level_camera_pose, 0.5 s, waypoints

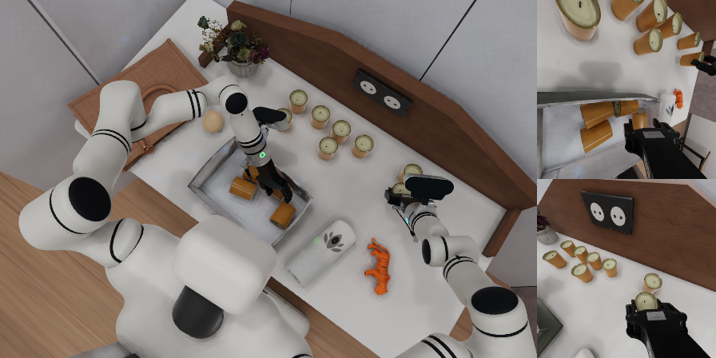R 340 1036 254, 6 84 54, 99 0 -12, 52. L 17 1033 251, 30 84 -44, 75 -50 -44, 57. Camera 1118, -1 96 27, 100 1 0
R585759314506584554599500488052 L504758313530584456575450456057

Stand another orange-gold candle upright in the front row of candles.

R585761313507585553599500487037
